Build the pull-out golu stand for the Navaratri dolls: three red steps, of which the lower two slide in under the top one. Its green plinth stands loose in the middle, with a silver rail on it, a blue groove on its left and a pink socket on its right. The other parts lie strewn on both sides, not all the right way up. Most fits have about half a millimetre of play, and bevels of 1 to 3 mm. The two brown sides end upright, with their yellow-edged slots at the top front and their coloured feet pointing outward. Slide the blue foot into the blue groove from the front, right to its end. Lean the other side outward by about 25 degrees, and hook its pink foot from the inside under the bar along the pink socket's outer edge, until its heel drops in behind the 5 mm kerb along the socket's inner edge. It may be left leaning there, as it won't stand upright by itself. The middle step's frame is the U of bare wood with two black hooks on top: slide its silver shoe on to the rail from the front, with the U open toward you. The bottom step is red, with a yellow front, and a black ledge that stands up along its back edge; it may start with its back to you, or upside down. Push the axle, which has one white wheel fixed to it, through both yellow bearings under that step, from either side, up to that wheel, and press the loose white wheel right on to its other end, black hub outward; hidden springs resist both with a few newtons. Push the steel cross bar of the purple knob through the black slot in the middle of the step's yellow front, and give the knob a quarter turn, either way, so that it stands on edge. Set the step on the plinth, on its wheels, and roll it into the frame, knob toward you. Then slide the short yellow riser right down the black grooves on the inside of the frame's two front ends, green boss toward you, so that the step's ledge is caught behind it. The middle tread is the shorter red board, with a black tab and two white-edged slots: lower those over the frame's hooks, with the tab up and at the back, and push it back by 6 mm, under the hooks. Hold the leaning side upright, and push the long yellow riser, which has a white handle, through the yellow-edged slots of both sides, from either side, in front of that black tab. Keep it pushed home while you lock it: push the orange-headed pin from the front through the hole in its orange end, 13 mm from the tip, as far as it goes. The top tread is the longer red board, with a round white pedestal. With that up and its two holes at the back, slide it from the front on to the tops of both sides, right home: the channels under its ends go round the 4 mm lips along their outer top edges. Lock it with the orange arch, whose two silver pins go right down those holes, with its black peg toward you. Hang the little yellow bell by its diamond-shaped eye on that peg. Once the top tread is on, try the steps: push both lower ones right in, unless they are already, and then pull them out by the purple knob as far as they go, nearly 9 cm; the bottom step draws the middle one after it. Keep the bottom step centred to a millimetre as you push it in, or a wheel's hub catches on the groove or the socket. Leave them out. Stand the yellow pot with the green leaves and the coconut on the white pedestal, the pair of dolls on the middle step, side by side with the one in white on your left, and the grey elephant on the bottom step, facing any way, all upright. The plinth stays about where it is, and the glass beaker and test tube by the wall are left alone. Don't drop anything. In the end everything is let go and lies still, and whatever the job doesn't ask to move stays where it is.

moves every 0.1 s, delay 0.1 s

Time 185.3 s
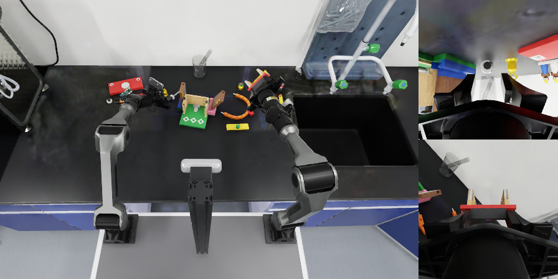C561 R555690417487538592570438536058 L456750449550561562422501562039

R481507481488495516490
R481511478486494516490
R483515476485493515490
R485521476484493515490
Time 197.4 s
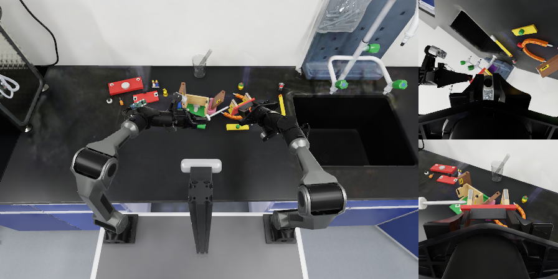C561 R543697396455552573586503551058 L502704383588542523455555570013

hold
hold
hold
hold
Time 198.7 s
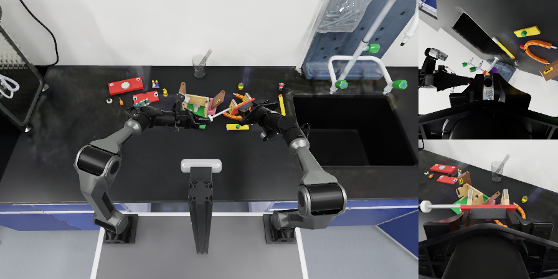C561 R543697396455552573586503551058 L505705384588542521457555571013

L502499504
L501499503
L501499503
L501496501501499500490
L501493500
L501491499
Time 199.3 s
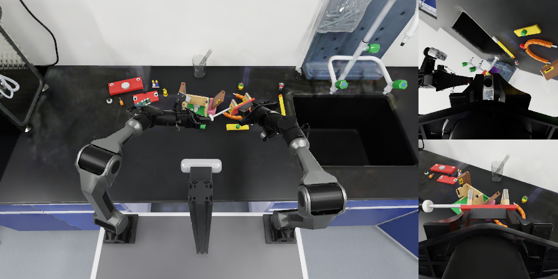C561 R543697396455552573586503551058 L505705384588542521457555571013

L501490498
L501489498
L500489498
L500490498
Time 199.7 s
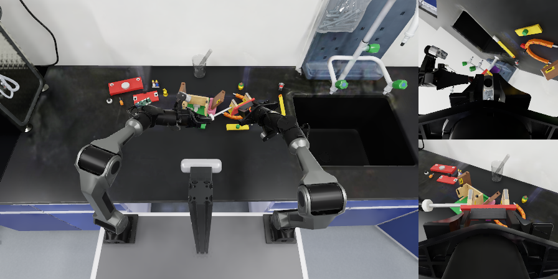C561 R543697396455552573586503551058 L506704384588542521456556570013

L500491498
L501493499
L501494499
L499499500501500500490
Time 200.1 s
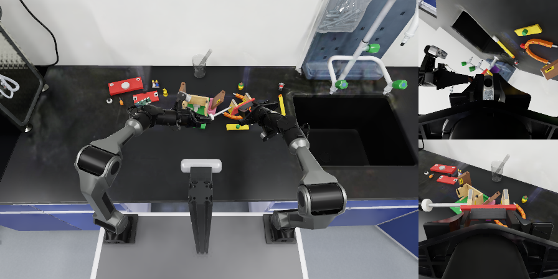C561 R543697396455552573586503551058 L506704384588543522456556570013

L497504501
L500502503
R499500500 L503501504
R495501497499498501490 L505500505
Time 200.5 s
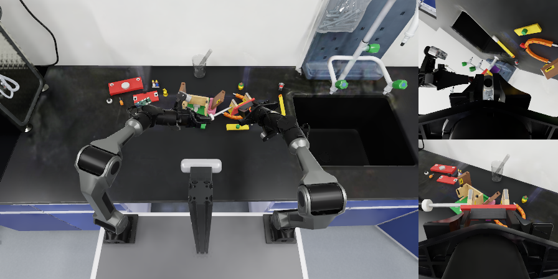C561 R543697396455552573586503551058 L506704384588543522456555571013

R492502495498497501490 L507500504
R490502494498496501490 L507499504
R491502494498496501490 L506499503
R491502494498496501490 L504499502
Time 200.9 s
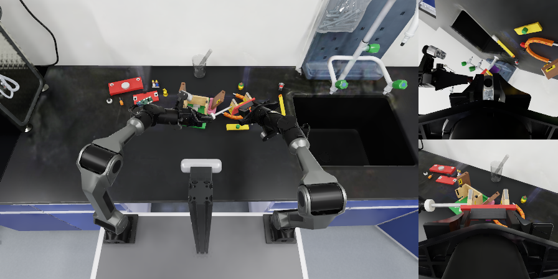C561 R543697396456552573586503551058 L507704386588543522456555571013

R492502495498497501490 L503500501
R495501497499498500490 L502500501
R497501498 L501500501
R499500500500499500490
R500500500 L500500501
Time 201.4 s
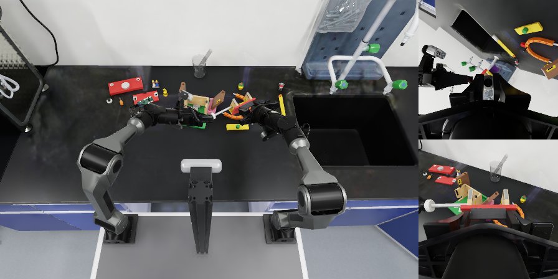C561 R544697396456552573586503550058 L507704386588543522456555571013

hold
R498500499
R498500499
R498500499
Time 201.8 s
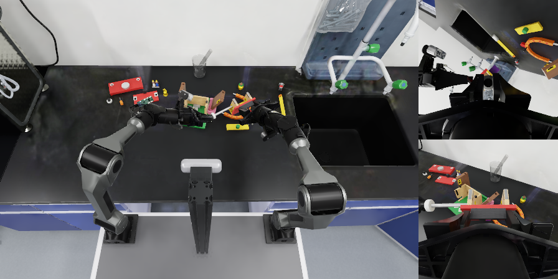C561 R544697396456552573586502550058 L507704386588543522456555571013

R498500499
R498500499
R498500499
R498500499
R498500499
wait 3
R493501495499498500490 L507499504
R488503492498496501490 L513498507
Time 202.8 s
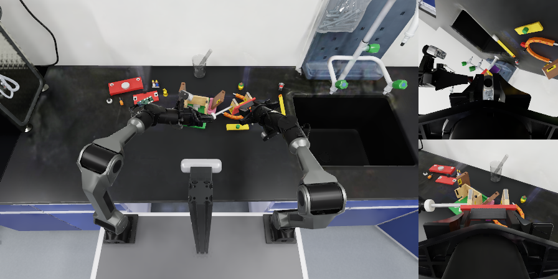C561 R544697396456552573586503551058 L508704386588542522456555571013

R487503492498496501490 L519498511
R487503492498495501490 L521498512500500499490
R490502493498496501490 L520498512
R492502494498497501490 L519498511
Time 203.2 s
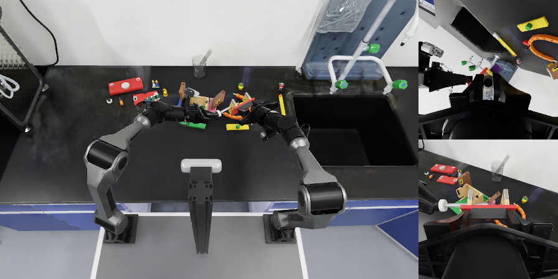C561 R542697396454552572585503552058 L514704390588542521457556571013

R493502495 L516498509
R494502495 L512498507
R495501496 L509498505
R496501497 L508498505
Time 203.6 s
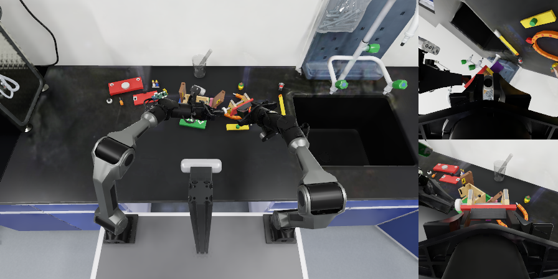C561 R542697395454552571585503553058 L519705392589541521457557571013

R490502493498497502490 L510496505
R483503489497494502490 L512495506502499500490
R483503489497493502490 L513495506
R485503489497494502490 L513495507
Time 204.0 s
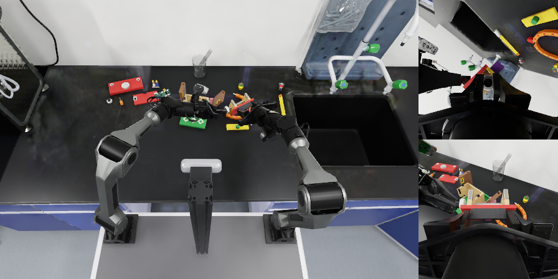C561 R542698396454553572585502553058 L522705394589541521457557570013

R486502490497494503490 L513494507
R486502490497495503490 L513494507
R485502490498494502490 L509494504
R483502489497494503490 L506495503
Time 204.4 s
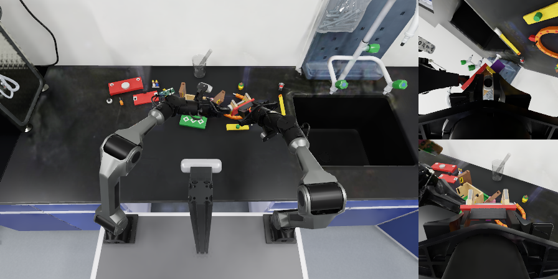C561 R543698396455553572586502552058 L525705396589541520458555572013

R482502488497493503490 L505495501
R482502488497493503490 L505495500
R481502488497493503490 L505495500
R481502488497493503490 L505495500
R486502491498495502490 L503496500
R490501493498496502490 L502496500
R492500495499497502490 L502497500
R494500496499498501490 L501497500500498501490
R496500498500499501490 L500497501
R499499499 L500498500
R501499501500501501490 L500498500
R502498502501502500490 L500498500
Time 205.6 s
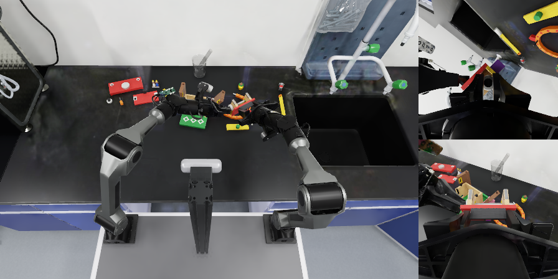C561 R543698396455553572586502551058 L525705396589542520458556571013

R502498502 L499498500
R502498502 L499498500
R502498501 L499498500
R502498501 L499498501
R502498502 L500498500
R502498502 L499498500
R502498501 L499498500
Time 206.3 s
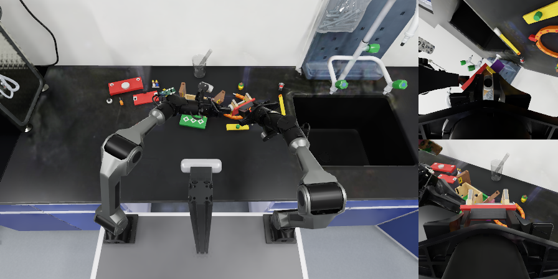C561 R543698396455553572586502551058 L525705396588542521457555572013

R502498501
R502498501
R501499501
hold
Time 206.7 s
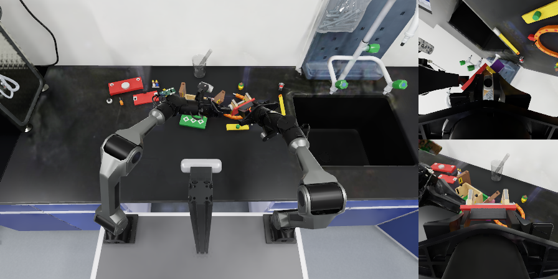C561 R543697396455552573586502551058 L525705396588542521457555571013

hold
hold
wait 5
L500500500500501500527
L500499500500501500527
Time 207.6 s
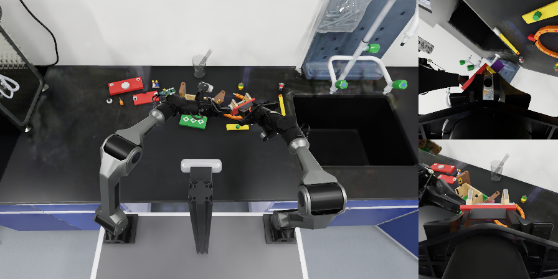C561 R543697396455552573586502551058 L525705396588542522456556570019

L500499499501501500519
R504501501 L501499497502503500500
R504501501 L502499497502503500500
R503501501 L502499496501503500500
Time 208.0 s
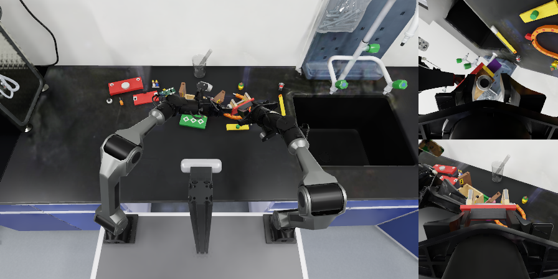C561 R542697396455552573586502551058 L524705397587543524454555570037

R502501501 L502499497
R502501501 L498499496
L495498497
L492498497
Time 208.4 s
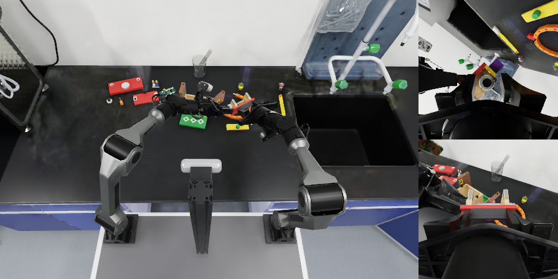C561 R543697396455552573586502551058 L525704396588542521457555571038

L490498499
L487497501
L486497503
L487498504
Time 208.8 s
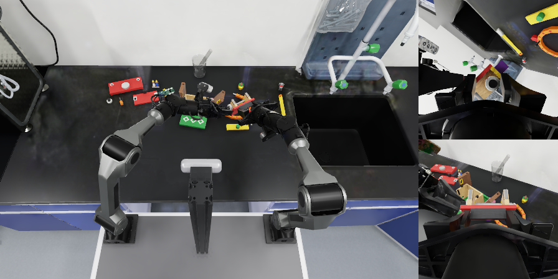C561 R543697396455552573586503551058 L524703394589542519459556572038

L489500506500497500500
L491501506
L492502505
L492501506499497500500
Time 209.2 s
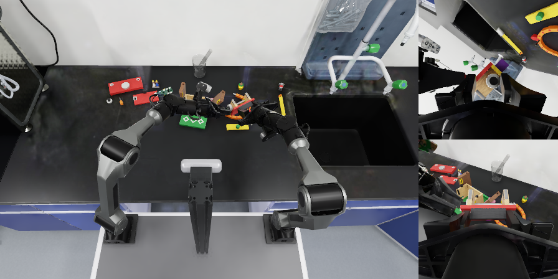C561 R543697396455552573586503551058 L523703394589542519459555573038

L492501506499497500500
L494500505
L496501503
L498500502
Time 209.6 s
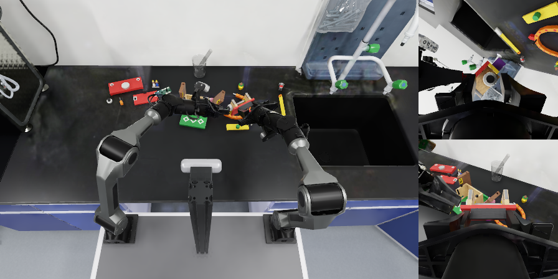C561 R543697396455552573586503551058 L522703394589542520457555572038

L499500502
L499500502
L499500502
hold
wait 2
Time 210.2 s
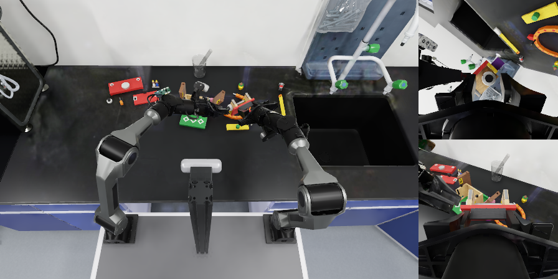C561 R543697396455552573586503551058 L521703395588542521457556571038

hold
L493499503501499501500
L485498505
L475500513502496502500
L468504519502495504500
L470506517503496504500
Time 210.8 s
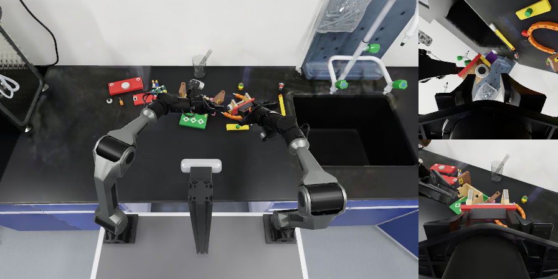C561 R543697396455552573586503551058 L514702399587542526453555569038

R498500500500498499490 L473509518503497505500
R496499500501497498490 L475510520504497505500
R495499500501496497490 L475511522504496505500
R494500500501495497490 L475512525504495505500
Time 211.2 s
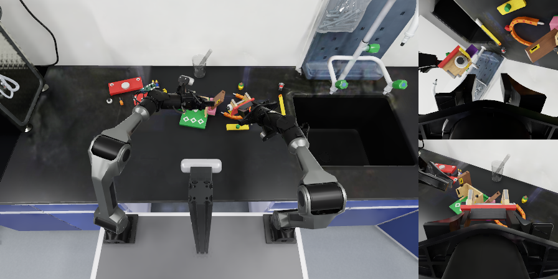C561 R543697396455552572585501552058 L505703406584544533447551567038

R491500499502493495490 L472514528504494506500
R488500499503491493490 L469516530504494507500
R487499498504489492490 L467516530504494507500
R489499498503491494490 L476513522503496505500
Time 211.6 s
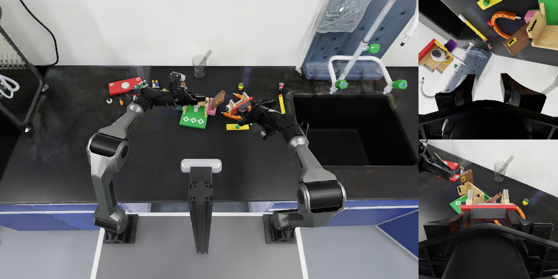C561 R540697397453553570581495558058 L495706415579547540439547564038

R488499498504491493490 L476513521503496505500
R488499498504490492490 L472514523503495506500
R486499498505488491490 L468515526504494507500
R489499498504490493490 L475513520503496506500
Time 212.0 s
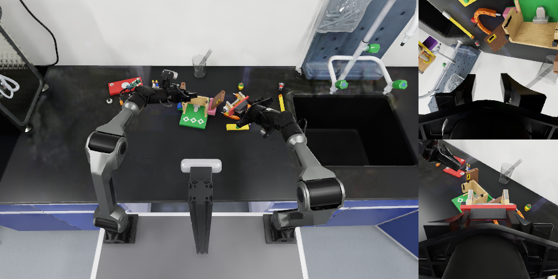C561 R537697397450555567574487566058 L487709421574549546434544561038

R489499497504490493490 L473513520503496506500
R488499497505490492490 L470513521503496507500
R486499497505488491490 L465514523504495507500
R489499498504491493490 L474512518503496506500
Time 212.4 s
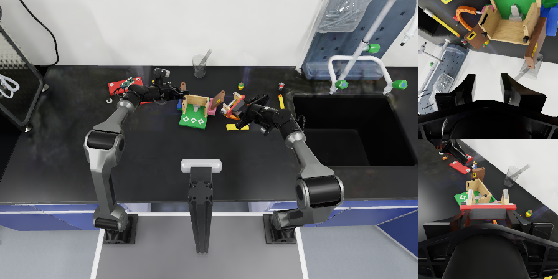C561 R535697396448556564566479572058 L478712427570551551429540558038

R489499497504490493490 L471512518503495506500
R488499497505490492490 L467513519503495507500
R487498497506488491490 L463514521504494508500
R490498497505491493490 L472511516503496507500
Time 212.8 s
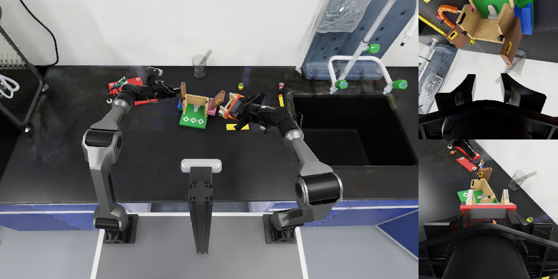C561 R532697396446558562558472577058 L470715431565552555425537554038

R489498497505490493490 L470511516503496507500
R489499497505490493490 L466511516503495507500
R488499497506488492490 L461513518503494507500
R490498497505491494490 L470510514503496506500
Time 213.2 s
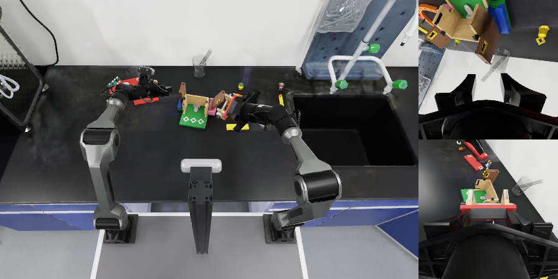C561 R528698396444559558545464581058 L458719437559554560419532549038

R490498497505490493490 L468510514503496507500
R489498497506490493490 L465510514503496508500
R488499496507488492490 L460512515503495508500
R490498497505491494490 L469509511502496507500
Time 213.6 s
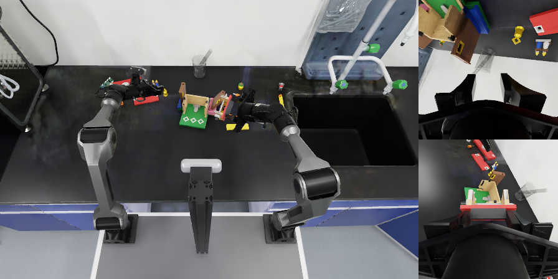C561 R526698395442561554534457584058 L448722441553556564416528545038

R490498497505490494490 L466510511502495507500
R490497496506490493490 L463510511502495508500
R489498496507488492490 L459511512502495509500
R491498496506491494490 L468509509502496508500
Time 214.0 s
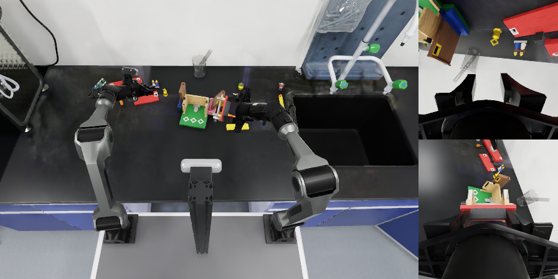C561 R523698394441563551522451585058 L437726443547558567412525540038

R490498496506490494490 L466508508502496508500
R490498496506490493490 L462509508502495508500
R489497496507488492490 L457510509502495509500
R492497497506491494490 L467508507502496508500
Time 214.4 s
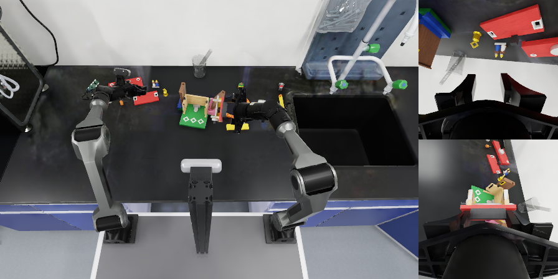C561 R521699394441565548511447584058 L428728445541559569409521536038

R492497497506490495490 L464508507502495508500
R491497496506490494490 L461509506502495508500
R489498495507488493490 L457510506502495509500
R491497496506491495490 L466507505502496508500
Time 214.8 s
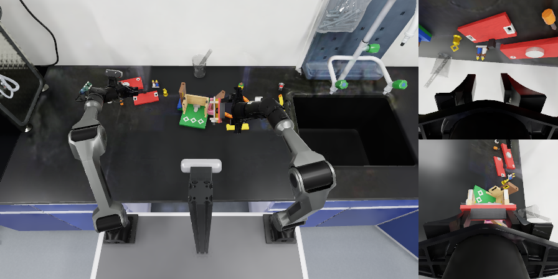C561 R519700393440566545499443582058 L417732446535560572406517531038

R491497496506490495490 L464507504502496509500
R491497496507489494490 L461508504501495509500
R490497496508488493490 L456510504501495510500
R492497496506491495490 L467508503501496508500
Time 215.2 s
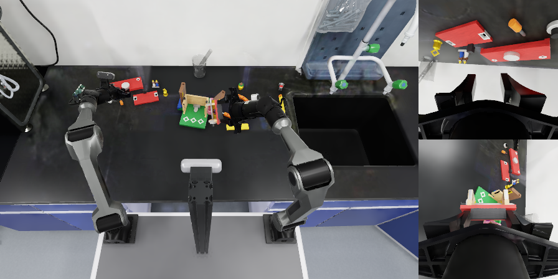C561 R516700392440569541484439578058 L405736447527562574404513525038

R491497496507490494490 L464509500501496508500
R491497495508488493490 L462510499500496508500
R490497495508487493490 L464510499500497508500
R490497495508487493490 L467511501500497508500
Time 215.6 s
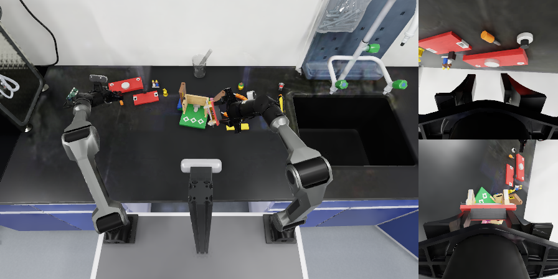C561 R514701391440571538473437573058 L395740446522563574403510521038

R491497495507488494490 L470510502501497508500
R492497496507489494490 L475508503501497508500
R493497496507490495490 L478506503501498508500
R493496496507490496490 L483503504501498507500
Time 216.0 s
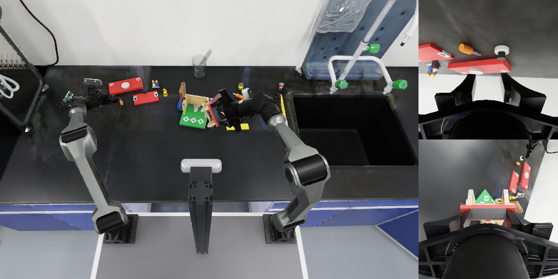C561 R512702390441573534458436565058 L387746446517565574402507516038

R493496496507491496490 L486502504501499506500
R494495496506491496490 L487502503501499506500
R494495496506491496490 L488502503501499506500
R494496496507490496490 L490499503501500506500
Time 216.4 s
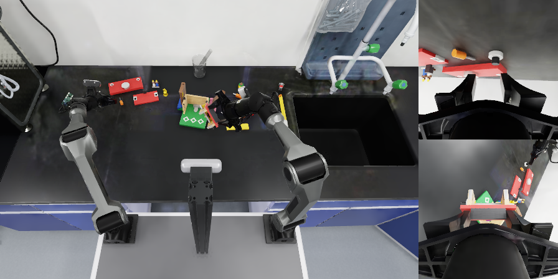C561 R511703389441575532449436558058 L385748446516565574401506515038

R492496495507489495490 L491496503501500506500
R492496495507490496490 L493494503501500506500
R493496495506491497490 L494494502501500505500
R495495496505494498490 L494494502501500505500
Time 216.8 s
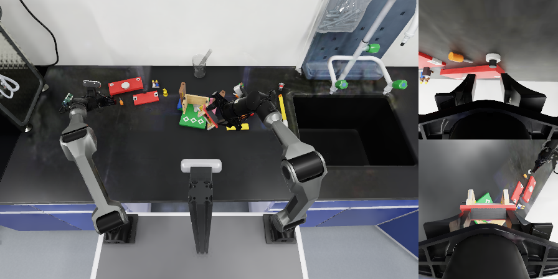C561 R510704388442576529441436549058 L384749447515566574401505516038

R496494497504496499490 L494494502501500505500
R497493498503498500490 L495495502501500504500
R497493498 L496495502
R497494498 L497496501
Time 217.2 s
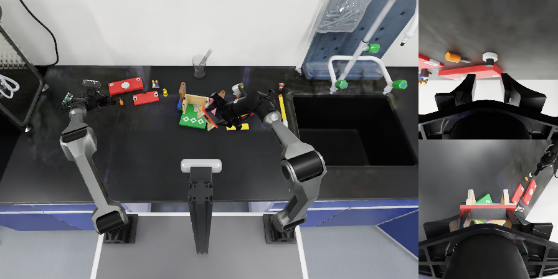C561 R509704388443577529439436547058 L383748447513566574401502516038

R497494498 L499497501
R498494498
R499494499
R499495499
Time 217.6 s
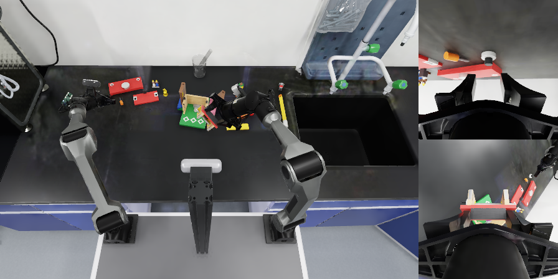C561 R509703388442576529438436546058 L383748447513566574401501516038

R499497500
hold
hold
hold
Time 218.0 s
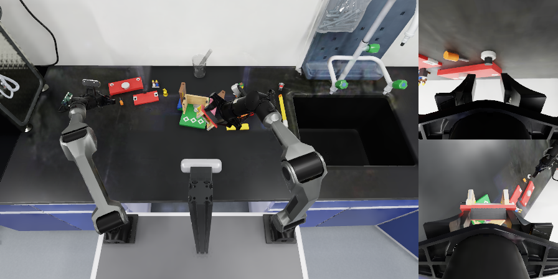C561 R509702388442576529438435545058 L383748447513566574401501516038

hold
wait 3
L503504503
L506508507501500499500
L505514509
